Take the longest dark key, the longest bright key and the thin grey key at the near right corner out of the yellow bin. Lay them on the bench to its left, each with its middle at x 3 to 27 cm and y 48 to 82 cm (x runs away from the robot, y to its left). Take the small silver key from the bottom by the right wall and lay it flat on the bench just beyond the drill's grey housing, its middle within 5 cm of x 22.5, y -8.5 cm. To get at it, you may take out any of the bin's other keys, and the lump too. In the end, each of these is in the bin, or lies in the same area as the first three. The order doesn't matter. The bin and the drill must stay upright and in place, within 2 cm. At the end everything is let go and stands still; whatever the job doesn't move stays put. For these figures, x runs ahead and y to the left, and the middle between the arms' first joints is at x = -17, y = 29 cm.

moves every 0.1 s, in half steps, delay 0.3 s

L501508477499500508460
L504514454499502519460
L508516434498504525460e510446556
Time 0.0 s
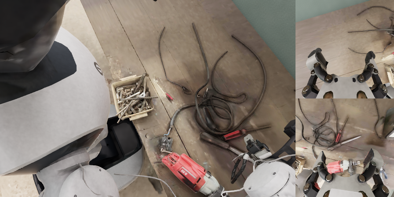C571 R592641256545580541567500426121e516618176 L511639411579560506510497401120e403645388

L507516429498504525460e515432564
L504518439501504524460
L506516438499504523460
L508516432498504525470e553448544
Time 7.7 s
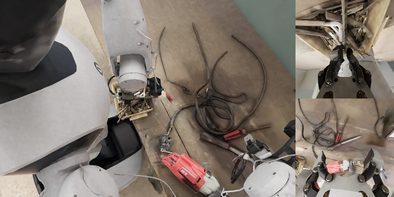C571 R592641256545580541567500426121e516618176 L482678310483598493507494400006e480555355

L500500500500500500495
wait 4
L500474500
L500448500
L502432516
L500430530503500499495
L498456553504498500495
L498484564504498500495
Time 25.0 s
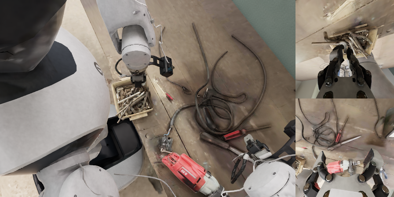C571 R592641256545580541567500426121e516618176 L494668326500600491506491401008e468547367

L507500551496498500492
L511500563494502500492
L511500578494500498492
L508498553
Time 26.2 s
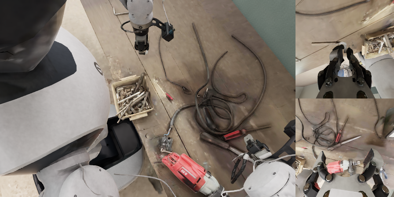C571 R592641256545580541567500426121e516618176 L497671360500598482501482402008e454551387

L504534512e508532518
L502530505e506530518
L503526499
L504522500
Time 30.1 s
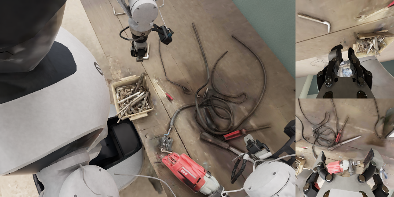C571 R592641256545580541567500426121e516618176 L494668348493598481527483405015e455554389

L483502437501480509500
L483502437500482511500
L480500433501478513500
L484500439500480511500e534488454
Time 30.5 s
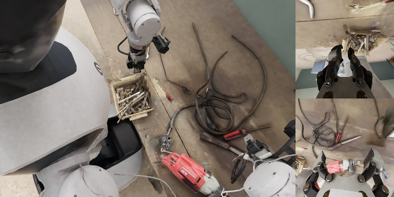C571 R592641256545580541567500426121e516618176 L490668334489597480545487412015e462556385

L484500439501480509500e534480443
L486502440504476510500
L486502445503480510500
L487502443503482510500
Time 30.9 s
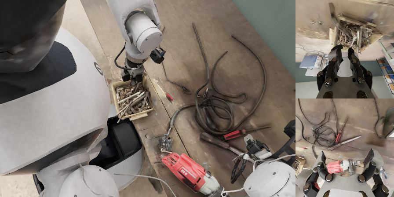C571 R592641256545580541567500426121e516618176 L486667320484596477560491421015e468557379

L483500435502478512500e527484433
L486500440500480511500e522484436
L489502448503480508500
L489502448503480510500
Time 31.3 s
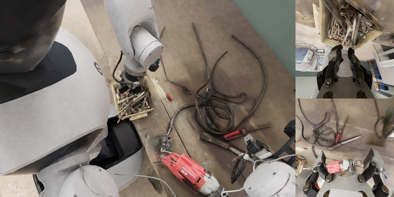C571 R592641256545580541567500426121e516618176 L484667309480595475572497431015e473555370

L487500452501484509500
L493500465502488505500
L492504471503492503500
L493508475501494503500
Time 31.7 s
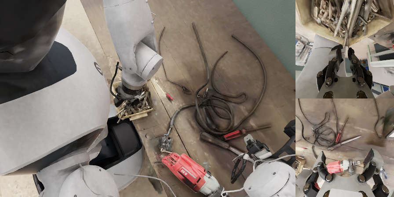C571 R592641256545580541567500426121e516618176 L481667296476593472583504444015e477553358

L493508480499494502500
L493506484499494502500
L495506487
L494506489501498503500
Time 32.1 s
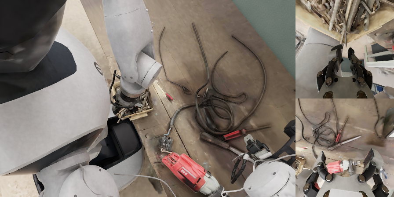C571 R592641256545580541567500426121e516618176 L479669291476593472586506449015e479554353

L495504487501496503500
L496504488e508516507
L496504490499498502500e510518513
L496502490
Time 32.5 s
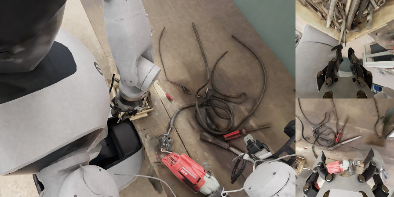C571 R592641256545580541567500426121e516618176 L478670289475593471587508451015e480555352

L498500495
hold
hold
hold
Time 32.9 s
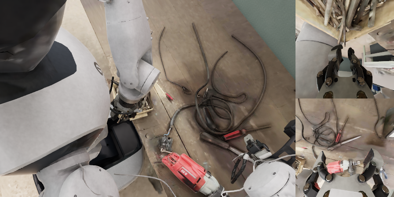C571 R592641256545580541567500426121e516618176 L478670287475592471587508452015e481557353

L498504499
L496508498
L496510498
L496510500
L496512500e509520515
L496512500e510524517
L496508494
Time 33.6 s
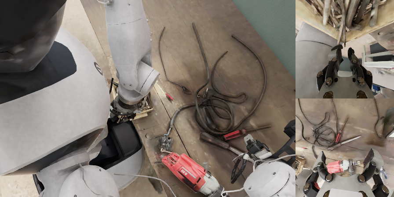C571 R592641256545580541567500426121e516618176 L477672286475592471587508452015e482558353

L498508495
L497510497
L496510498e506520511
L496510500e507522516
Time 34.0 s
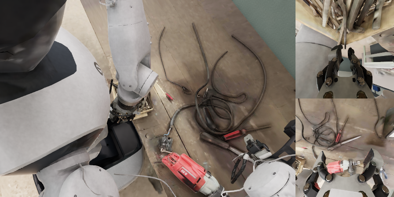C571 R592641256545580541567500426121e516618176 L477674286475592471587508452015e483562355

L496508494
L500500500
L500500500
hold
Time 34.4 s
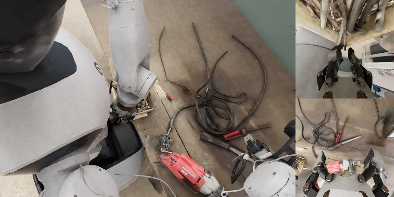C571 R592641256545580541567500426121e516618176 L476675286475592471587508452015e484564356

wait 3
L500502500500500500493
L500502500500498500493
L500502500
L498504499
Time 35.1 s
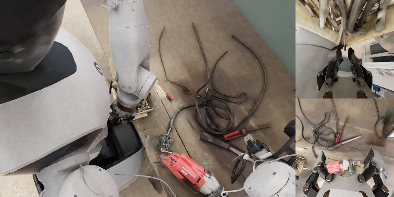C571 R592641256545580541567500426121e516618176 L476676286475592471587508452012e485564356

Le503516514
Le504518517
hold
hold
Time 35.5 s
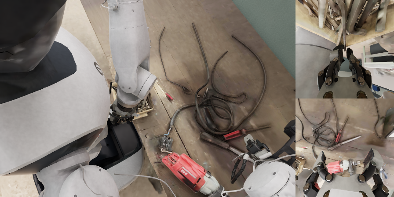C571 R592641256545580541567500426121e516618176 L476676286475593471588509452007e485565356

hold
hold
L502500501500500500493
L502500501500500500493
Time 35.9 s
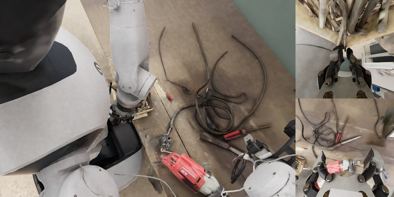C571 R592641256545580541567500426121e516618176 L476676285475592471588509452007e485567357

hold
hold
hold
hold
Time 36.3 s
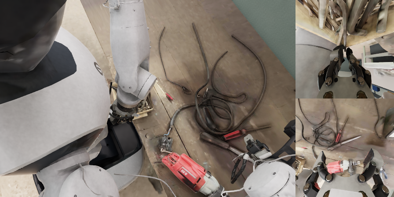C571 R592641256545580541567500426121e516618176 L476676285475592471588509452005e485567358

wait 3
L500472500
L500446500
L500436526501506498496
L500440552502510496496
L499464566500510496496
L497488570499510497496
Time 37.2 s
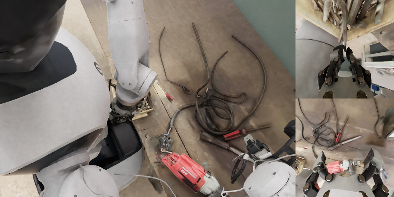C571 R592641256545580541567500426121e516618176 L476668288474592472587509451005e481562361

L494500573500510500496
L494500547
L494500547500506500496
L494500562500510500496e469490533
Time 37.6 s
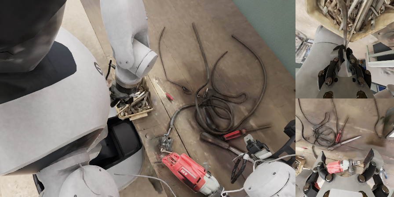C571 R592641256545580541567500426121e516618176 L476664302475593474583506444005e474558372

L495500571500508500496e463488537
L497500550
L495500548500506500496
L494498562501510498496e465490527
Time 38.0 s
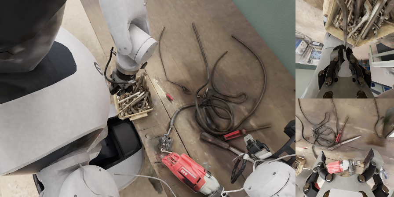C571 R592641256545580541567500426121e516618176 L476664312475593475579505439005e469558379

L493500571501510498496e461486527
L497498549503506499496
L495498548500504500496
L496500561500510500496e466490519
